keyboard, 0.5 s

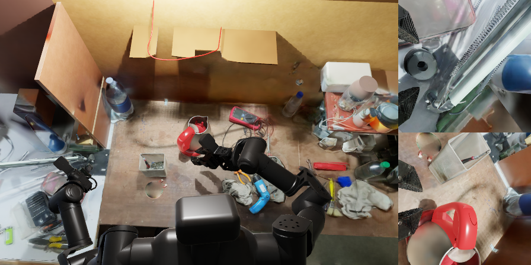R -8 1272 360, -56 77 30, 59 12 80, 27. L -562 1399 303, -37 87 34, 67 0 74, 68. Camera 1462, 1 94 35, 100 -1 0

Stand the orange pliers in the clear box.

R> d62 f36 s3 k9 e2 l14 z2
